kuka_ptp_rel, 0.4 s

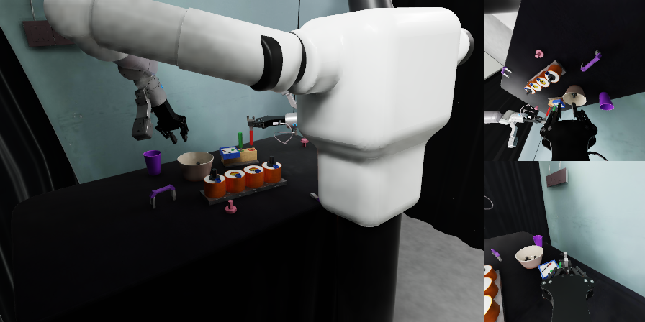R joints 50 41 -70 -60 63 -19 25, 629 -119 164, 67 72 -14, 74 -68 5, 7. L joints -120 51 129 -88 86 -48 27, 473 227 209, 18 -43 -89, 63 74 -23, 29. Camera -438 532 525, 80 -46 -39, -50 -87 -1

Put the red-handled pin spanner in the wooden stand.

R: PTP_REL {A1 -0.46, A2 -1.57, A3 0.27, A4 3.15, A5 0.84, A6 -0.86, A7 1.58}
R: GRIP(0.0)
L: GRIP(30.4)
